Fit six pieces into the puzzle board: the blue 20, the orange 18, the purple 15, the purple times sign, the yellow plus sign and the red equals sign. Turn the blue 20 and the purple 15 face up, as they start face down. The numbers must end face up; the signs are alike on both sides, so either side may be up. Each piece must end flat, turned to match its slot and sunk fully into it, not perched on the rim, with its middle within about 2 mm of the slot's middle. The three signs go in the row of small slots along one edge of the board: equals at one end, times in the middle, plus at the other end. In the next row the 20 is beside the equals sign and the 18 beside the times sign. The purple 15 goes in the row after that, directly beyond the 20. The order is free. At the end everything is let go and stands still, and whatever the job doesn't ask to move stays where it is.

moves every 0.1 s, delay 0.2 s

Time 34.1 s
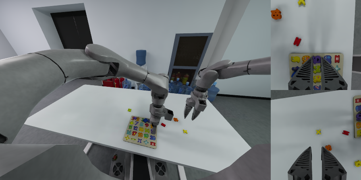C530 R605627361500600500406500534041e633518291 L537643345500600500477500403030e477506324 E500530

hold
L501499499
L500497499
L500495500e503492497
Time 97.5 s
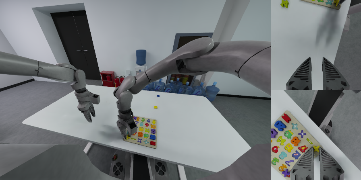C530 R490642334500600500417500444022e564521329 L422627360500600500501500400045e398492294 E500530

R499502500
R499502499
R499502499
R499502500
R499502500
R499502499
R499502499
R499502500
R499502500
R498501499
R498500499
R498499499
R498498499
R498498499
R498498500
R498498500
R498499500
R498499500
R498499500
R498499500
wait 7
R500501499
hold
R500502500
R500502500
R500503500
R500503499
R501503499
R501502500
R501502500
R501502500
R501502500
hold
hold
hold
hold
R501501500
R501500500
R501499500500501500500
R501498500500502500500
hold
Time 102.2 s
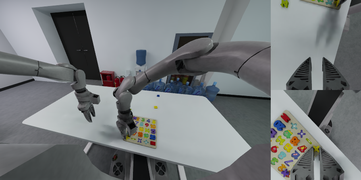C530 R490642334500600500417500444022e564521329 L422627360500600500501500400045e398492294 E500530

R501499502
hold
hold
hold
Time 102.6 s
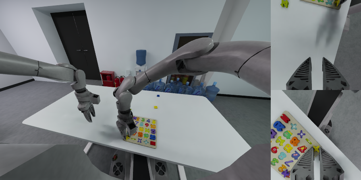C530 R490642334500600500416500446022e564521329 L422627360500600500501500400045e398492294 E500530

hold
hold
hold
hold
R501501499
hold
hold
R500501500
R500502500
hold
hold
hold
R500502500
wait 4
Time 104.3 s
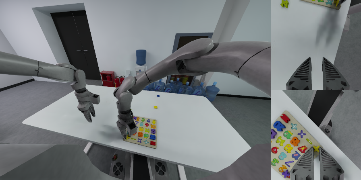C530 R490643334500600500416500446022e564522329 L422626360500600500501500400045e398492294 E500530

hold
hold
R500501500
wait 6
R500500500500500500514
R500500500500500500507
hold
hold
R500498499 L503496501
